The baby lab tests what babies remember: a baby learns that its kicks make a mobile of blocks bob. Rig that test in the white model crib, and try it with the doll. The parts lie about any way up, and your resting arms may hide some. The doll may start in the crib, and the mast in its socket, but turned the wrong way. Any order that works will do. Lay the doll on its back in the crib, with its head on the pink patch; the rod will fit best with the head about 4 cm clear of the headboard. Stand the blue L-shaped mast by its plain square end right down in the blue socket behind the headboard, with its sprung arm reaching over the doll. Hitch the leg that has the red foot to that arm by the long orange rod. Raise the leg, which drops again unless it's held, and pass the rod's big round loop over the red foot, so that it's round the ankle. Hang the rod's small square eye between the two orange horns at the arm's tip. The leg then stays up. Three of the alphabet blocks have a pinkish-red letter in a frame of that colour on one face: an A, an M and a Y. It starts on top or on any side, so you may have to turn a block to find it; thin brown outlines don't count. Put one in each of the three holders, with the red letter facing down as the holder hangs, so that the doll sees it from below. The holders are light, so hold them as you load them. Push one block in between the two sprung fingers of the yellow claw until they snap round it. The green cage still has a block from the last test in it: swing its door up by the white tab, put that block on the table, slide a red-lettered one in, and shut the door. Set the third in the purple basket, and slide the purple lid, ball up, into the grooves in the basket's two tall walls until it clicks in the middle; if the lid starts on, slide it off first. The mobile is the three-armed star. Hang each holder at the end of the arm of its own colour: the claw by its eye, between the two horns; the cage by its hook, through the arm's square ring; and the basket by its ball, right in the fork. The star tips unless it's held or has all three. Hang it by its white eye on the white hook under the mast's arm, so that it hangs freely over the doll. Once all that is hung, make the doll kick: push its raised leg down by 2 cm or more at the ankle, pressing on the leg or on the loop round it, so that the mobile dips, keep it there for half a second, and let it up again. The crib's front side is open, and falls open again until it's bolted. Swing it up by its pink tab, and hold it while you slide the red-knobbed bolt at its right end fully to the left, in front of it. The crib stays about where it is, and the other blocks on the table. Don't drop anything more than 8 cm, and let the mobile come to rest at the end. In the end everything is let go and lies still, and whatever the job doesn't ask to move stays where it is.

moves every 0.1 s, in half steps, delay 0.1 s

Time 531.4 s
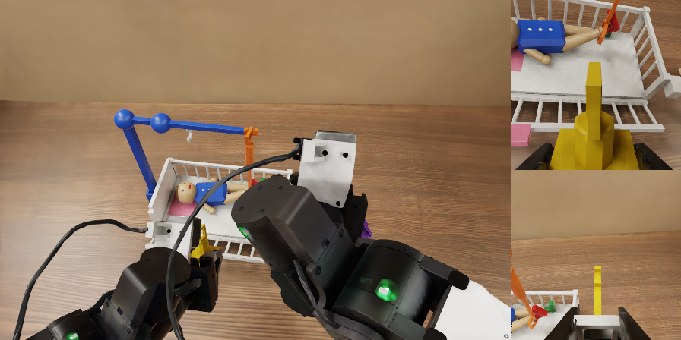C553 R514598323510534594600499490022 L475636316532551580595482473039

R462494468497462501490 L521464521535546515490
R462496468497462501490 L524464518534546512490
R460494467497462501490 L528462516534548512490
R460496467497462501490 L531462515534548512490
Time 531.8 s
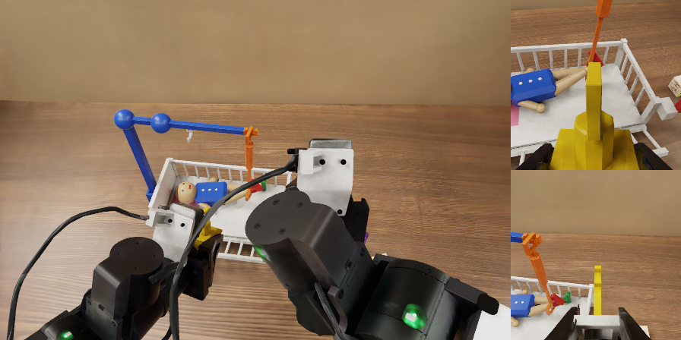C553 R511597320499534594600499502022 L476631321543539582590492457039

R458494466497462501490 L531466513532548511490
R458494466497462501490 L532470511530546512490
R458494466497462501490 L531468509531546510490
R461496466497464501490 L530466508531544509490
